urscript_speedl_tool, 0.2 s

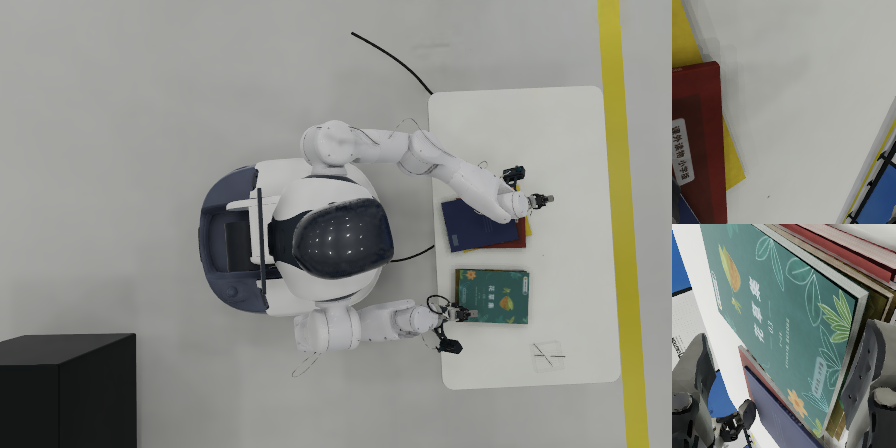R 435 1943 -206, 80 60 0, -60 80 0, 76. L 658 1955 150, 59 80 12, 78 -60 16, 126. Camera 2010, 1 100 4, 100 -1 0

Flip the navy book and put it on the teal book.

speedl(in_tool([-0.003, -0.028, 0.001, -0.44, 0.07, 0.10]), a=5) # right
rq_move(64) # right
speedl(in_tool([0.012, -0.073, -0.049, 0.11, 0.06, -0.05]), a=5) # left
rq_move(1) # left
